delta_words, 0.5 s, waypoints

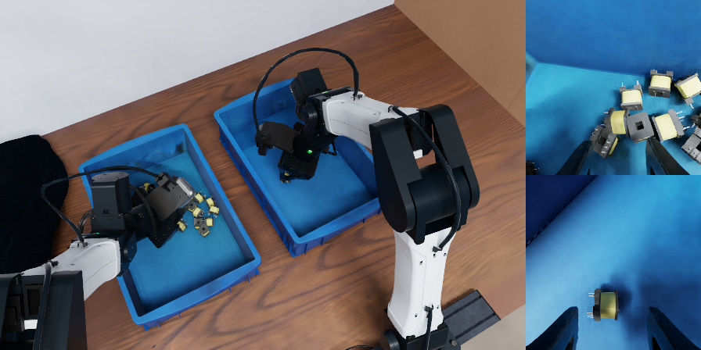R 48 781 509, -33 94 12, 28 -2 96, 38. L -173 782 423, 42 62 66, 68 27 -68, 32. Camera 834, 0 85 53, 100 0 0

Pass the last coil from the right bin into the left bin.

R right 2 down 20 near 5 tipnear 2 tipright 1 open 1 L close 1
